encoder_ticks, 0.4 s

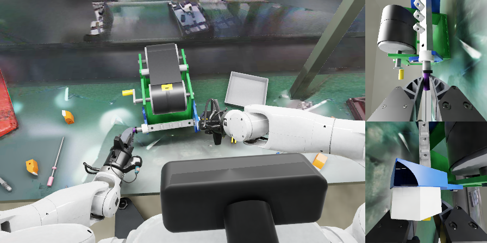R joints -32 -45 -8 -96 10 27 10, 467 -55 83, 51 42 -75, 81 5 58, 16. L joints 69 -36 -6 -87 18 20 46, 439 204 85, 95 -29 -15, -16 -2 -99, 16. Camera 11 48 872, 50 -3 -87, -5 -100 0
1689,1533,1954,952,2165,2351,2165,16,2830,1640,1975,1058,2252,2281,2574,16

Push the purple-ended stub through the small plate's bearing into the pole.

1689,1533,1954,952,2165,2351,2165,0,2812,1666,1974,1012,2233,2282,2511,0
